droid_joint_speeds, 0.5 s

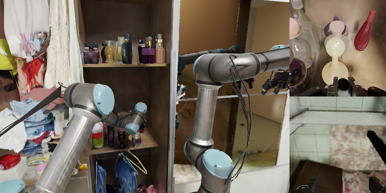R joints 0 -86 77 -81 -61 -91, 265 -899 417, 48 0 -88, -2 100 -1, 88. L joints -129 -134 -82 -21 113 -210, 633 -157 95, 64 -2 -77, -2 -100 0, 20. Camera -554 53 634, 95 -22 -22, -23 -97 0

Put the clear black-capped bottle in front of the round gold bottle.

[0.00, 0.00, 0.00, 0.00, 0.00, 0.00, 0.00, 0.00, 0.00, 0.00, -0.01, -0.01, 0.01, 1.00]
